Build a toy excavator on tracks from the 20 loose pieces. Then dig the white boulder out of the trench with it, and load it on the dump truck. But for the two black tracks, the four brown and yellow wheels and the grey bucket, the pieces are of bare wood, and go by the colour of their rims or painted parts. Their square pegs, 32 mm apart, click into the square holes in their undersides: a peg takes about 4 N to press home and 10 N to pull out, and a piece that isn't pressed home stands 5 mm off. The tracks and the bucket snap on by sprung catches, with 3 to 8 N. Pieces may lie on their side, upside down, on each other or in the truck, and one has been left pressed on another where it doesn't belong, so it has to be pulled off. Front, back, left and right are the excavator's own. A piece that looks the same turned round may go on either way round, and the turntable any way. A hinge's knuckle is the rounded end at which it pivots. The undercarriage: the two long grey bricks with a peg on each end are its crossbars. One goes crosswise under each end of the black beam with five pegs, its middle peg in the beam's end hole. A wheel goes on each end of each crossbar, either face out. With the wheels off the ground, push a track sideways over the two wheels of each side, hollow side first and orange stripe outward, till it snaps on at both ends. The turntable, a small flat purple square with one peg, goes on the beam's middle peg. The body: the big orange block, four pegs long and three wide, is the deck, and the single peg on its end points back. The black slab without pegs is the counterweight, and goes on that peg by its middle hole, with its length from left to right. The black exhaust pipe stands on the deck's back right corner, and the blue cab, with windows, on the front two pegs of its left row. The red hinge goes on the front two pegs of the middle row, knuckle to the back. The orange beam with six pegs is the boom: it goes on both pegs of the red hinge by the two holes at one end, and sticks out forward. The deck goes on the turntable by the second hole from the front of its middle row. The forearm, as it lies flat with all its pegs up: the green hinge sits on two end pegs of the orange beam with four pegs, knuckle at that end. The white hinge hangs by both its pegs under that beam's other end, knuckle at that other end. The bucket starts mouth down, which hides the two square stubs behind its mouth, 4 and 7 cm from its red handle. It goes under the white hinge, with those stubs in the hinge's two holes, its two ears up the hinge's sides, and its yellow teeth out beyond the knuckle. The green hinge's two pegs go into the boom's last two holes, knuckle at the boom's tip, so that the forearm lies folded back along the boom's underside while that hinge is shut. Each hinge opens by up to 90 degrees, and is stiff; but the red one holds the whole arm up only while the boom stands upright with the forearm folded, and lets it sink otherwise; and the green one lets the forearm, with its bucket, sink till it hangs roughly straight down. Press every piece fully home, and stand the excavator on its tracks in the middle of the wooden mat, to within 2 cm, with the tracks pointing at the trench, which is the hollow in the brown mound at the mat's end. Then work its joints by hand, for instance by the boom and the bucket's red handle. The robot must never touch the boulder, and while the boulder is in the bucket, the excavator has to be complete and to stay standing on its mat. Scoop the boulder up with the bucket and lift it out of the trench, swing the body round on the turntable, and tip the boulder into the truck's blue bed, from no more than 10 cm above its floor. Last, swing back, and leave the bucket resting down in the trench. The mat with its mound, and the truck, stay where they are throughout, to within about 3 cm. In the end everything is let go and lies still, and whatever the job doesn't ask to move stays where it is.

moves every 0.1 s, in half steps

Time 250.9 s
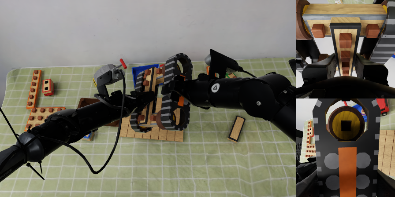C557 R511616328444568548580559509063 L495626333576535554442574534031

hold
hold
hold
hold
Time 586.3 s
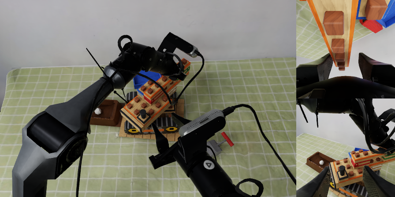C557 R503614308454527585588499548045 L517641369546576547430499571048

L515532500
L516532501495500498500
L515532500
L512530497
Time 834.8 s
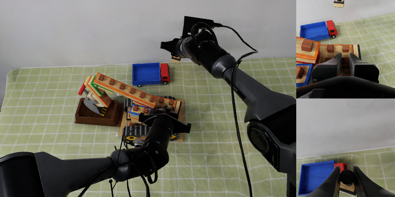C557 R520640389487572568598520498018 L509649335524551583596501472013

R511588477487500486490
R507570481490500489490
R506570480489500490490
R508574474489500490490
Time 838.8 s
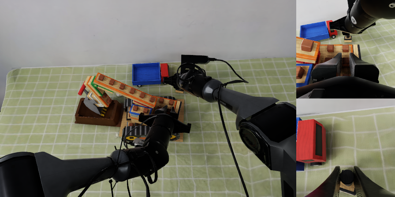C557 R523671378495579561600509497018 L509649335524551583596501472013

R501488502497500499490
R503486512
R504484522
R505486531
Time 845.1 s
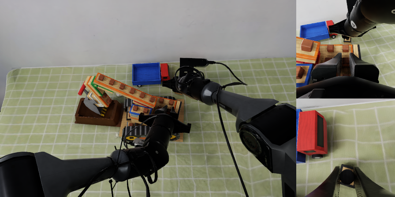C557 R522672375495580559600508496018 L509649335524551583596501472013

R509510500
R509510500
R509510500
R509510500
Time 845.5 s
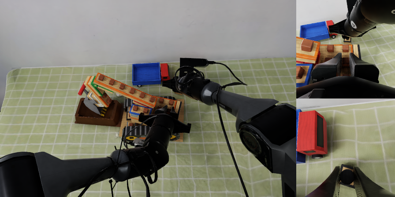C557 R523672375495580560600509496018 L509649335524551583596501472013

R507510501
R506510499
R509504500
R509498500
R511488504
R510478507
R509466509
R509454514
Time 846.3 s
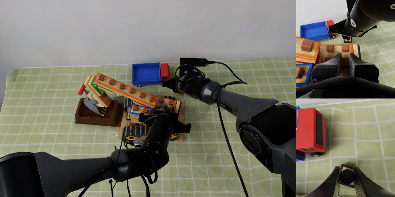C557 R523672374497582557600507496018 L509649335524551583596501472013

R507454514
R504456518505500502490
R501456522509500505490
R500458524511500504490
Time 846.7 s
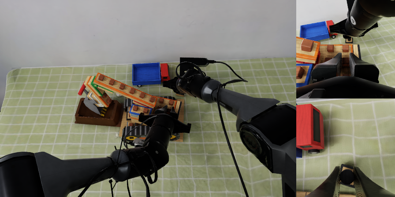C557 R524672373498584554600506496018 L509649335524551583596501472013

R500458524511500504490
R500456524511500504490
R499460522511500504490
R495466518509500505490
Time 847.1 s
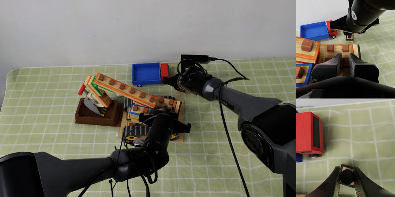C557 R524669375498583556600506495018 L509649335524551583596501472013

R494478511506500504490
R496490506
R497496504
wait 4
R499482498
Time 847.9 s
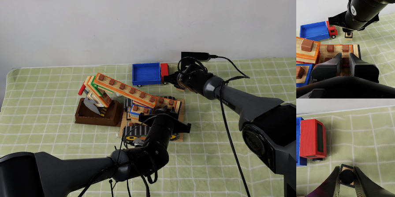C557 R524666376497582558600507495018 L509649335524551583596501472013

R499464498
R490438483
R481426465499498498490
R469418437498496496490
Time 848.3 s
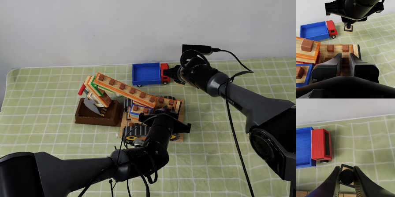C557 R523655374496580560600508495018 L509649335524551583596501472013

R452416416498494496490
R452420401496492497490
R461428392496494497490
R473434389496496497490
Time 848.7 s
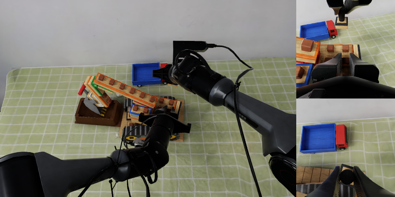C557 R514639360492579561600509501018 L509649335524551583596501472013

R480436386496498497490
R490460408496498497490
R500486434
R504506456497500495490
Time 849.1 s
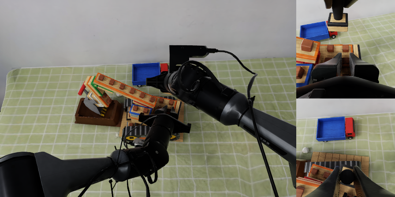C557 R510630347489578562599512503018 L509649335524551583596501472013

R508514465497500493490
R509518476497500493490
R506524484497500493490
R507528490497500493490
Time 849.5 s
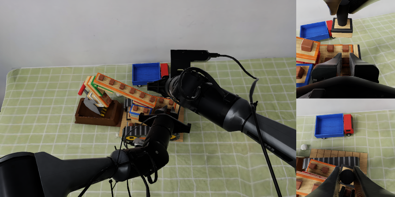C557 R511631344490578562599511502018 L509649335524551583596501472013

R506530493497500495490
R502528495
R500524496
R500518496
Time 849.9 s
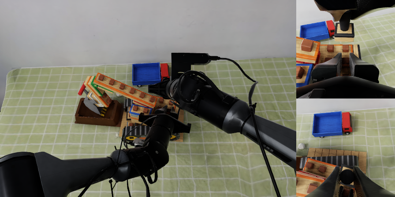C557 R511633344491578561599510502018 L509649335524551583596501472013

R500516496
R500514496
R500516496
R500514496
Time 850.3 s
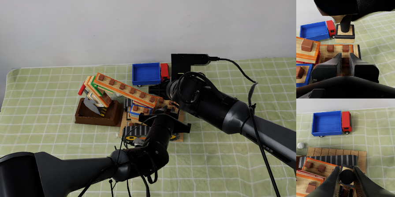C557 R512633344491578561600510502018 L509649335524551583596501472013

R498510496
R499506498
R500506500
R500504500
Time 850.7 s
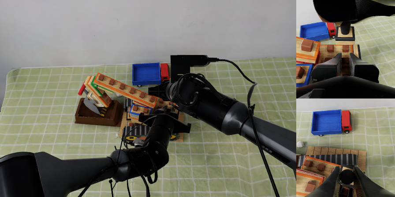C557 R511634343491579561600509502018 L509649335524551583596501472013

hold
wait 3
R500508500
R500514500499500498490
R500514500
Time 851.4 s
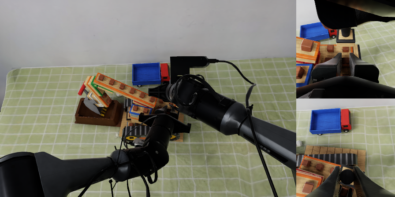C557 R512636343492579561600508502018 L509649335524551583596501472013

R500512500
R498514501
R498512501
R498512501
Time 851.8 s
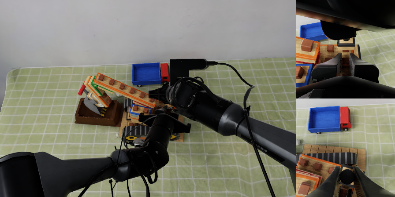C557 R512638343493579560600508502018 L509649335524551583596501472013

R498510501
R500506500
hold
hold
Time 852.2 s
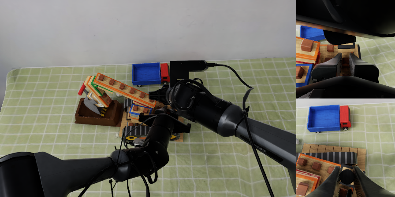C557 R512639343492579560600508502018 L509649335524551583596501472013

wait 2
R498500501
R497500499502498499490
R497502499
R497504499
R498506501
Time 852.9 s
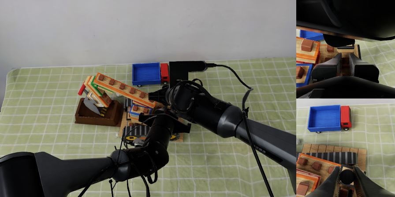C557 R511639343492579561600507503018 L509649335524551583596501472013

R500508500
R500510500
R500510500
R500508500
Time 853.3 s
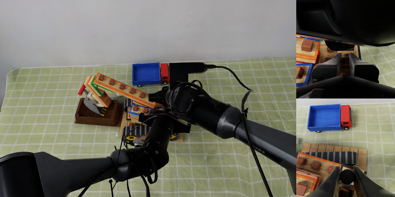C557 R511640343492579561600507503018 L509649335524551583596501472013

R500504500
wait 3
R500506500 L500498500503500501490
R502510499 L500496500
R503514496497502499490 L501482506506500499490
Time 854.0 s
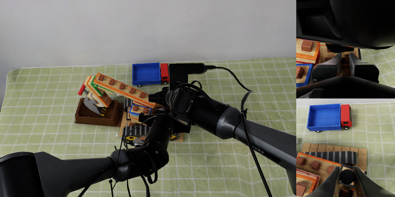C557 R511641343492579561600508503018 L509649335524551583596501472013

R503514496 L501482506506500499490
R503512496 L500484504
R503512496 L500484504
R503512496 L500484504
R503512496 L500484504
R503512496 L500484504
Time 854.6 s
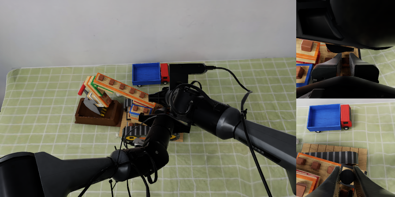C557 R511641343492578561600508503018 L509649335524551583596501472013

R503512496 L500484504
R503510496 L500486504
R504510498 L500486504
R504508498 L500486504
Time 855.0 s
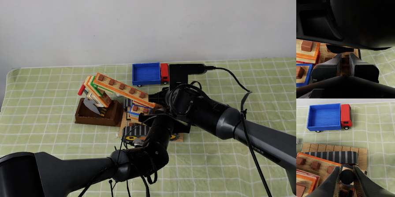C557 R511641343492579561600508503018 L509649335524550583596501472013

R504508498 L500488504
R503506496 L500488504
R503504496 L500488504
R504504498 L502490504
